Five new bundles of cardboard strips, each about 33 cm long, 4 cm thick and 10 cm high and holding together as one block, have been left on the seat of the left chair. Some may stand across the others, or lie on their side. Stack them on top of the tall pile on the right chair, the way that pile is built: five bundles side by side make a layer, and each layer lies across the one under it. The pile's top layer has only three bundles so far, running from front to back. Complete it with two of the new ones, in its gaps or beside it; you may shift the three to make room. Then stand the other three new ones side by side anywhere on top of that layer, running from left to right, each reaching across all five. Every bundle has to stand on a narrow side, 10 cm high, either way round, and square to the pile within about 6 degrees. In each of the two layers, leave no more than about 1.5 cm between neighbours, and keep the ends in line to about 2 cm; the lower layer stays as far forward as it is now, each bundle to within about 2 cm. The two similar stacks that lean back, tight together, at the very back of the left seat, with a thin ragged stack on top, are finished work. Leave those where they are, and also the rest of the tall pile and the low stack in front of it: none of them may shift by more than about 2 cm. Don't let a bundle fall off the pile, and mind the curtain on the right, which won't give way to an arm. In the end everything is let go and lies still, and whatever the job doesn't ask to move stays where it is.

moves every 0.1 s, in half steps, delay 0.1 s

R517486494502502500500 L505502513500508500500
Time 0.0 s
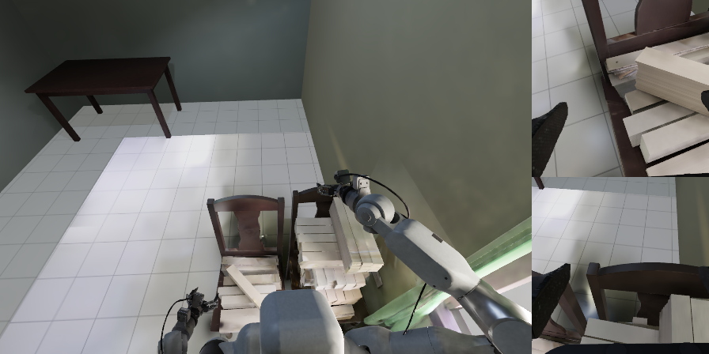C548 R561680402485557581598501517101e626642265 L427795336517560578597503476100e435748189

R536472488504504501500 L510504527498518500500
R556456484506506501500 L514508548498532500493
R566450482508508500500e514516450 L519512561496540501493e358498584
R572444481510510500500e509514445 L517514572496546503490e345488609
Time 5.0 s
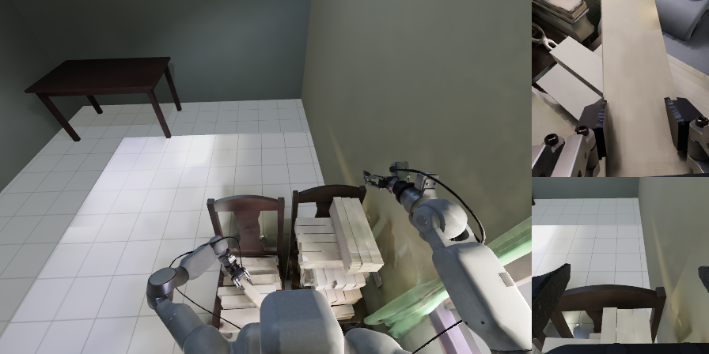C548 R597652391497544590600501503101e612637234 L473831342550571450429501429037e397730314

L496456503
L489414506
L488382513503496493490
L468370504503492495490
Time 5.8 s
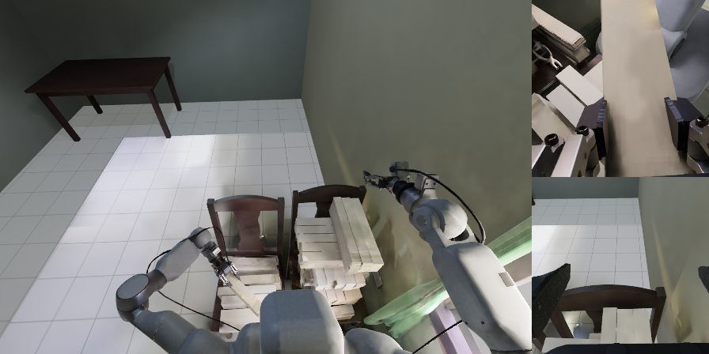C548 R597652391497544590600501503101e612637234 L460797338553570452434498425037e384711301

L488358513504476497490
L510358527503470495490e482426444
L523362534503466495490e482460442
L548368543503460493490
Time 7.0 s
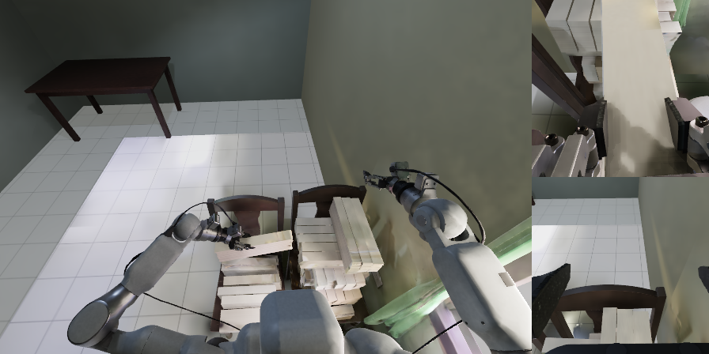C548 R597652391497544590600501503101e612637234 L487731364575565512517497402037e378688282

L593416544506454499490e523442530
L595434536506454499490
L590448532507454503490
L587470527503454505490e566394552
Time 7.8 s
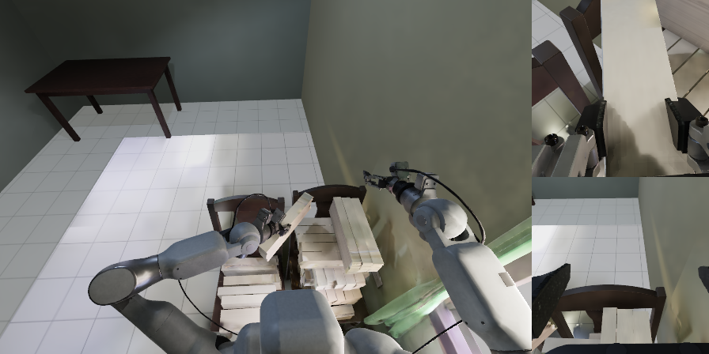C548 R597652391497544590600501503101e612637234 L522719379547567558579498439037e402656302

L590526500499454506490
L589532504499456504490e663498605
L592538501500460502490e650556622
L579536498497472496490
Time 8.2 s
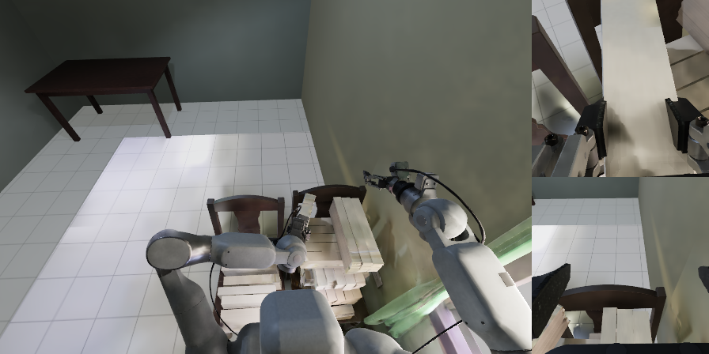C548 R597652391497544590600501503101e612637234 L537728379521570568595502469037e434647320

L567522497499482496490
L530496508504488497490e541530530
L514488507e508528521
L505486503
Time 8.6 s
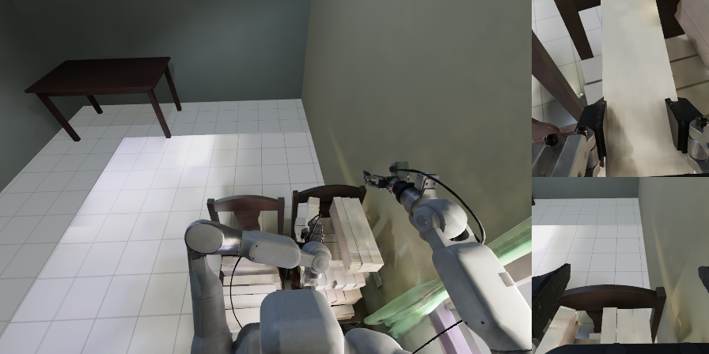C548 R597652391497544590600501503101e612637234 L547734378513571569598501481037e450654331

L503484504
L503482505
L501484506
L501486506
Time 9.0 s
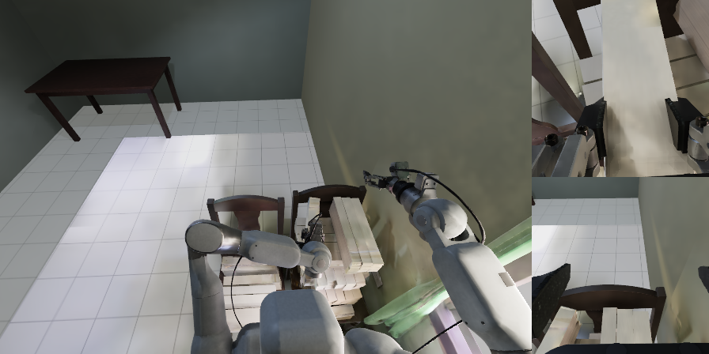C548 R597652391497544590600501503101e612637234 L547734378514571569598500481037e450656332

L500490502
L500494502
hold
hold
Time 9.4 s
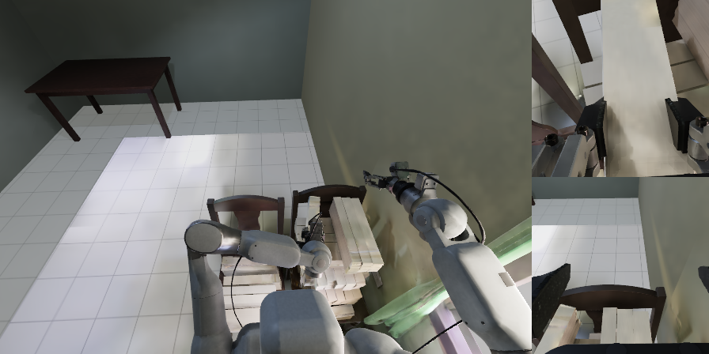C548 R597652391497544590600501503101e612637234 L547733379514571569598500481037e450656332

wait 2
L500510500
L500522500
L500528498e497544527
L501530494e498552531
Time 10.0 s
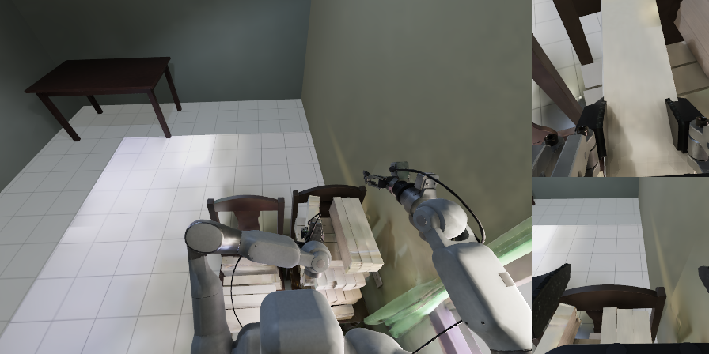C548 R597652391497544590600501503101e612637234 L547734380513570570598500481037e450657333

L504520491496502501539
L505510493498502500539
L501504494498500500534
L496512493496500501516
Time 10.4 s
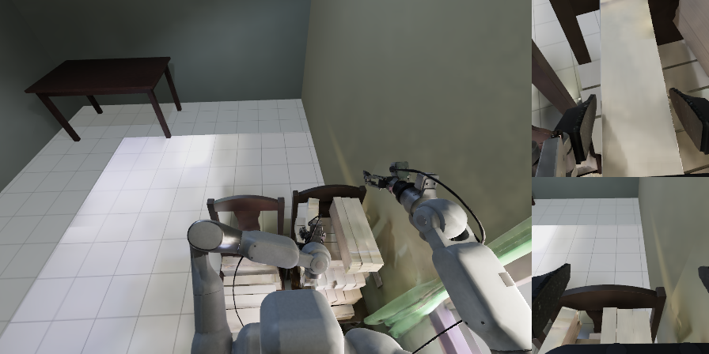C548 R597652391497544590600501503101e612637234 L548735380514569571598500481065e449662336

L494490491496504501500e482512504
L492468491496508503500e471508500
L484452491496520501500
L476446491498530500500
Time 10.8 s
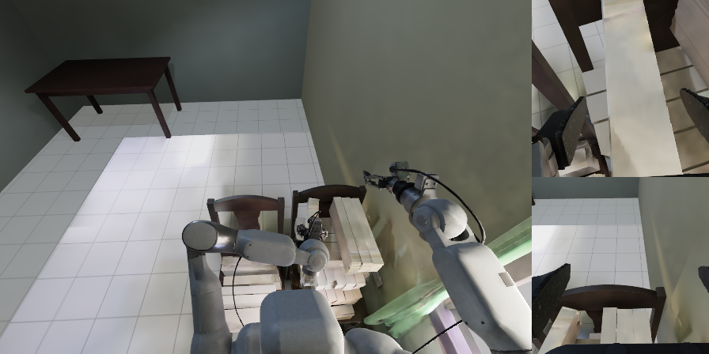C548 R597652391497544590600501503101e612637234 L547729380518570570597500476074e443663335

L462476492500540500508
L459514488502548500508
L451542488498550500511e363590471
L452548485496550501507e375594460
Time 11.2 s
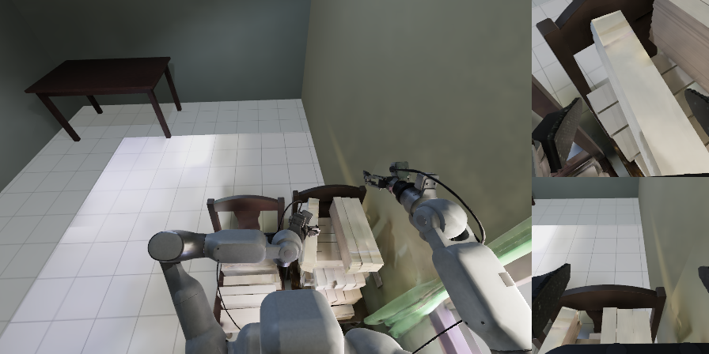C548 R597652391497544590600501503101e612637234 L540721381539566564585501447082e420669328

L454544485496550499510
L456540485498550498507
L457542488497548496510
L459544490495548497506e448518445
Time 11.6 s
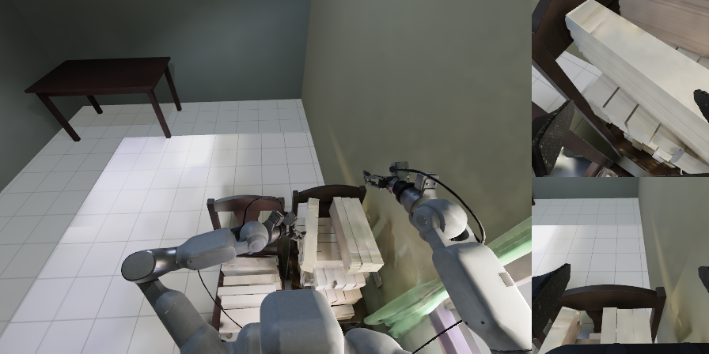C548 R597652391497544590600501503101e612637234 L532725379561564547559503419093e399684319

L476564493494550499506e474510475
L493580497495550497500
L514602497493548497500
L529612494491548498500e544524554
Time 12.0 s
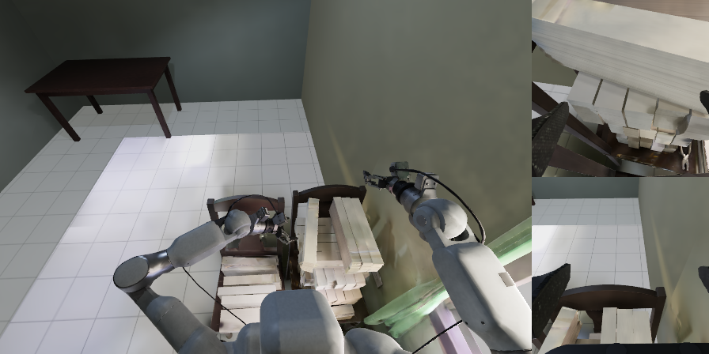C548 R597652391497544590600501503101e612637234 L529735379575562522526504403099e395688315

L549592492493536497500e556518562
L557572499494520499500
L562544491494510501500
L558530492494504501500
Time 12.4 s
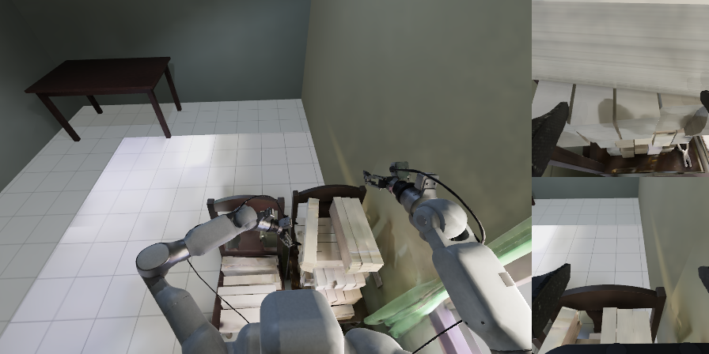C548 R597652391497544590600501503101e612637234 L539749380579561505504502400099e404692325

L553516489
L551512488
L550510486
L550512486
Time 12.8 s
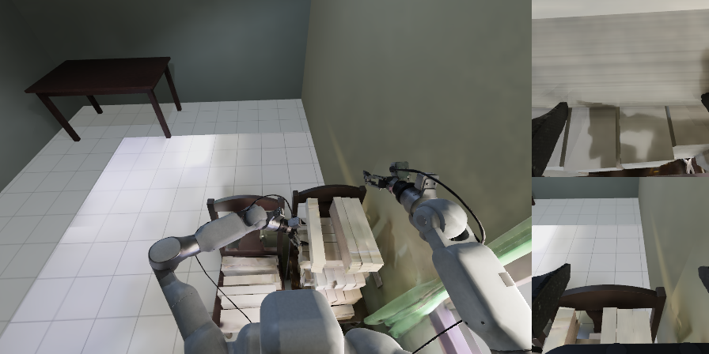C548 R597652391497544590600501503101e612637234 L548751380579562504503502400100e411692331

L550512486
L552512485
L552510485
L550510486
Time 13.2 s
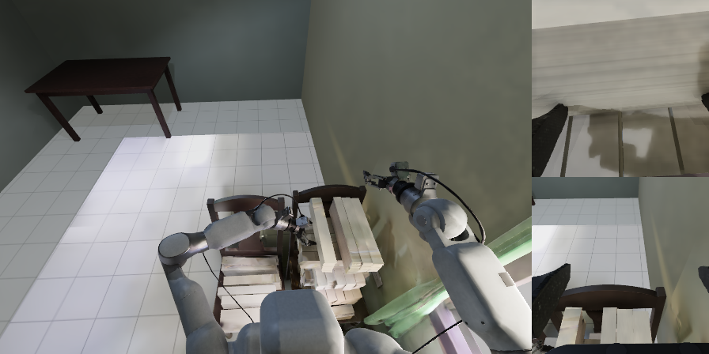C548 R597652391497544590600501503101e612637234 L557751381579562504504502400100e418693335

L550510486
L552512485
L548512484e538490517
L543512483e535488513
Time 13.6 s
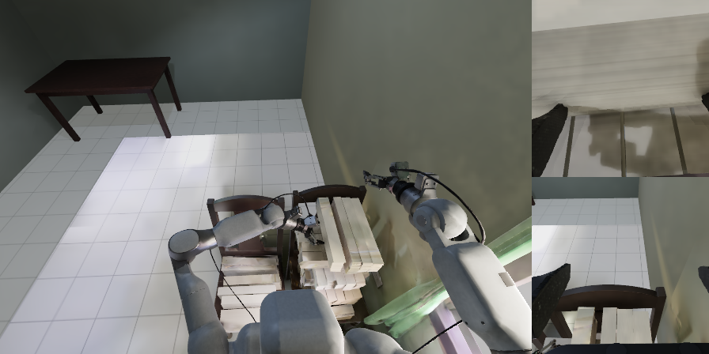C548 R597652391497544590600501503101e612637234 L566751381579561504504502400101e424693339

L534512485
L532512485
L520510486
L511510485
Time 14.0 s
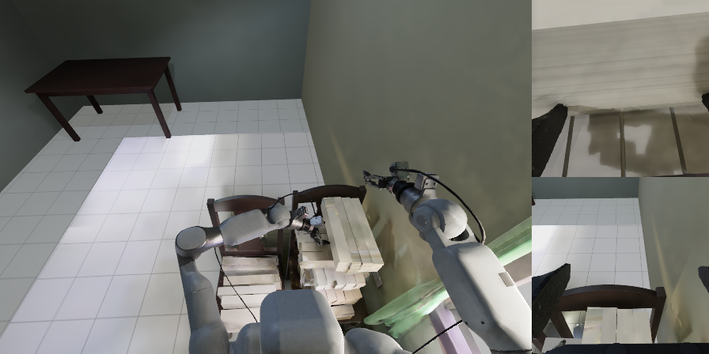C548 R597652391497544590600501503101e612637234 L572751381579562504503502400101e429691341

L505512485
L505512485
L505512485
L505512485
L505510487
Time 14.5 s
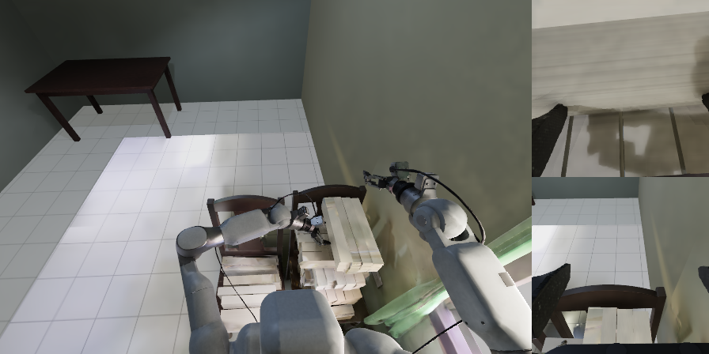C548 R597652391497544590600501503101e612637234 L572751381579561504503501400101e430691341

L505510487
L504508489
L502506489
L503504493
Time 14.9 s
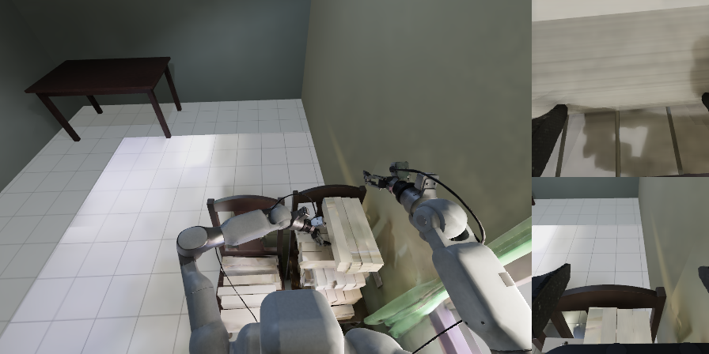C548 R597652391497544590600501503101e612637234 L573752380579562503503500400101e430692341

hold
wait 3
L477496499
L457492499
L419482502
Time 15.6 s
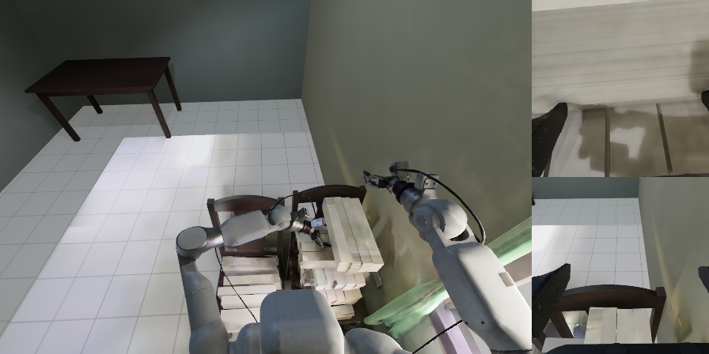C548 R597652391497544590600501503101e612637234 L571752378579562501502499400101e428691340

L396476501
L378474501502498502485
L371476496503498504485
L368486492503498505474
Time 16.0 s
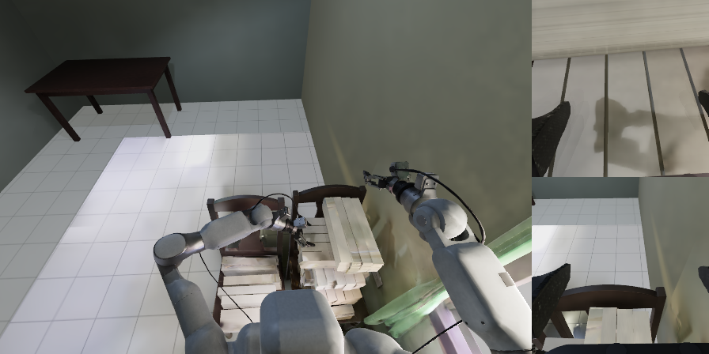C548 R597652391497544590600501503101e612637234 L550748377578562501502499400093e412689331

L369498488501498506482
L374524485501498504479e422520428
L381544488501498504487e428534429
L394572483498498502486
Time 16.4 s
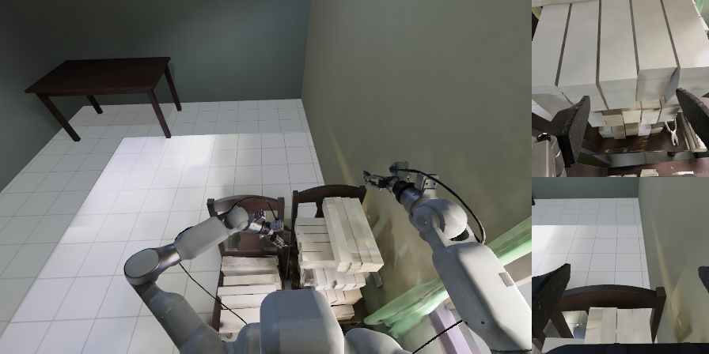C548 R597652391497544590600501503101e612637234 L524750375576565502502500400066e396689317

L405584485500498502492
L417604482498498502493
L427608484
L435618483e477558466
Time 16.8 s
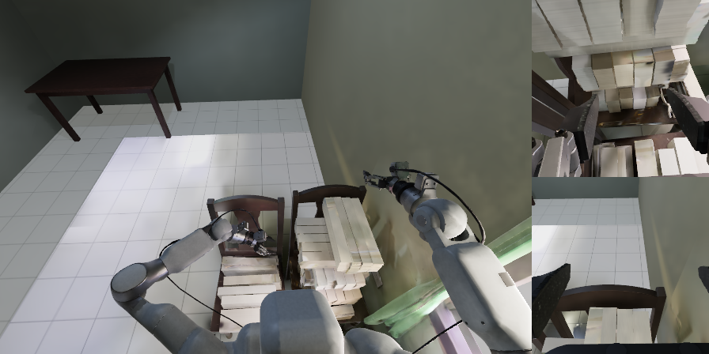C548 R597652391497544590600501503101e612637234 L506768371575566502502501400055e387697307

L438622486e482564471
L444620487
L445620489
L441624490498496502500
